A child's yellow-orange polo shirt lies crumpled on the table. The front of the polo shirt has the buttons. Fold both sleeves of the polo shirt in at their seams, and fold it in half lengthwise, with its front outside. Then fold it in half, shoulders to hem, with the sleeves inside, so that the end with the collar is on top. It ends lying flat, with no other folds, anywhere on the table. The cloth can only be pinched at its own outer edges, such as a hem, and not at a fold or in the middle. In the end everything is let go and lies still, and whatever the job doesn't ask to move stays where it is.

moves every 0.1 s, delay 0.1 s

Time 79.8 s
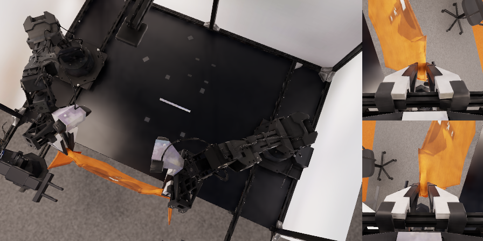C576 R486705251444576466509546588011 L424708280516576437443455431012

hold
hold
hold
hold
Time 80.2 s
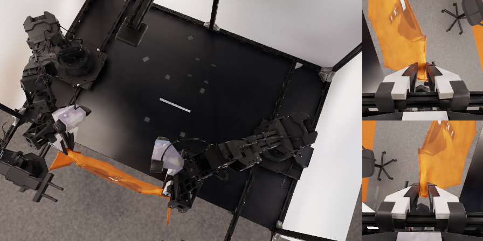C576 R486705251444576466509546588011 L424708280516576437443455431012

hold
hold
hold
hold
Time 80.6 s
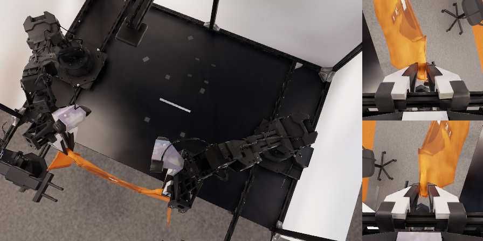C576 R486705251444576466509546588011 L424708280516576437443455431012

hold
hold
hold
hold
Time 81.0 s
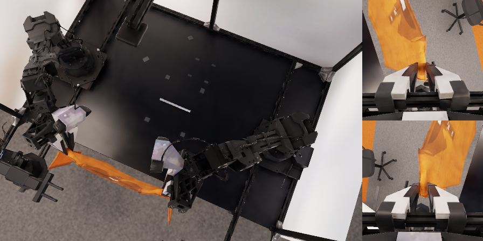C576 R486705251444576466509546588011 L424708280516576437443455431012

hold
hold
hold
hold
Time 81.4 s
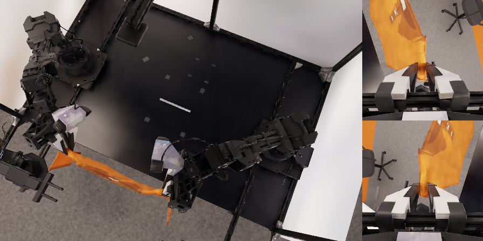C576 R486705251444576466509546588011 L424708280516576437443455431012

hold
hold
hold
hold
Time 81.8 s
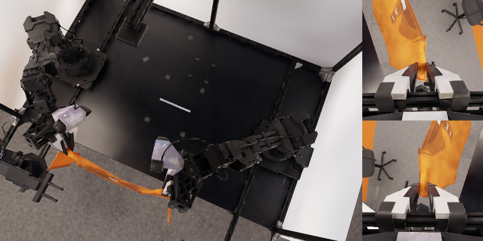C576 R486705251444576466509546588011 L424708280516576437443455431012

hold
hold
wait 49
R498507497 L498507497
R497515493 L497515493
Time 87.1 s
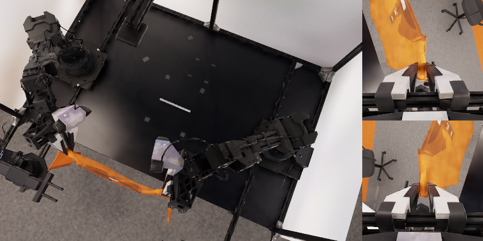C576 R486705251444576466509546588011 L424708279516576437443455431012

R498530491 L496531492
R500539492 L494540494
R506542508499502502500 L500542510497498500500
R513540523497504504500 L506541525495496500500
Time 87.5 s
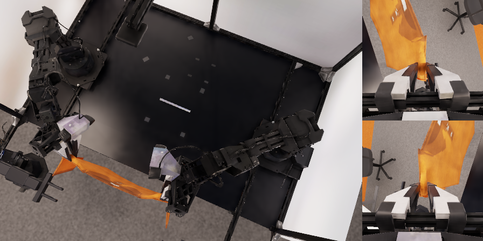C576 R485718248445576466509546588011 L423722277516576437444455431012

R520534540494508506500 L514534542491492501500
R522529553492511507500 L522530552489489502500
R526530562490513506500 L527530561489487504500
R528531567489513504500 L528531566490487505500
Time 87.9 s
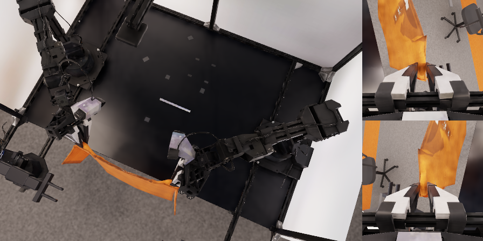C576 R493729264435568466514555582011 L429732294521568430453445431012

R529535569488513501500 L529535568491487508500
R529538569487513499500 L529539568491487510500
R528543564487511499500 L528543565492490511500
R527545561487509499500 L525546562492492510500
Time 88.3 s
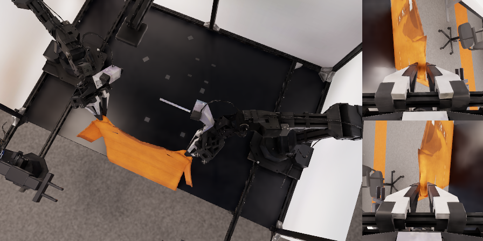C576 R504740289429562466523566572011 L439743318526562426466434433012

R526546558488505500500 L523547558492495509500
R525546555489503500500 L522546555492497508500
R525548554490502501500 L522548554493498507500
R525551553491501501500 L521551554493499507500
